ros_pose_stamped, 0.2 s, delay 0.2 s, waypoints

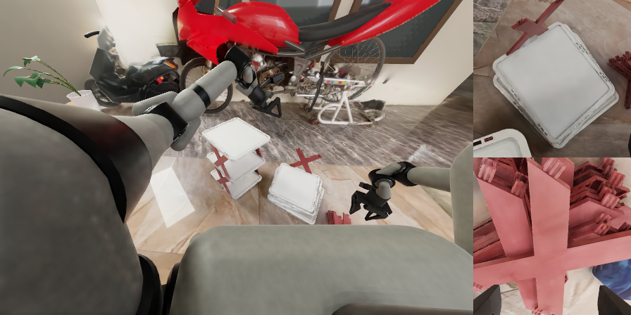R 301 -452 166, -20 10 -97, -46 -89 0, 53. L 600 -90 468, 4 -70 -71, -90 -34 28, 89. Base. Camera 63 59 751, 70 0 -71, 0 -100 0
right_pose: {position: {x: 0.3010, y: -0.4523, z: 0.1656}, orientation: {x: -0.965, y: 0.236, z: 0.109, w: 0.027}}
right_gripper: {position: 0.0532}
left_pose: {position: {x: 0.6003, y: -0.0900, z: 0.4678}, orientation: {x: 0.787, y: -0.485, z: 0.219, w: 0.310}}
left_gripper: {position: 0.0889}
base: {forward: 0.0000, left: 0.0000, turn_left: 0.000}

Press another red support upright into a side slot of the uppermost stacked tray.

right_pose: {position: {x: 0.3081, y: -0.4575, z: 0.1394}, orientation: {x: -0.965, y: 0.235, z: 0.113, w: 0.026}}
right_gripper: {position: 0.0536}
left_pose: {position: {x: 0.6010, y: -0.0895, z: 0.4683}, orientation: {x: 0.789, y: -0.482, z: 0.221, w: 0.311}}
